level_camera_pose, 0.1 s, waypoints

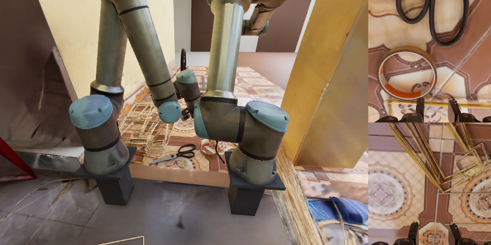R 276 189 1153, 3 94 33, -100 0 9, 35. L 105 431 664, 33 93 16, -43 0 90, 28. Camera 531, 0 50 87, 100 0 0
R569547538503594533400500509035 L526608416533593516457500590028

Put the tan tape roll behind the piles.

L527615414532593517455500589028
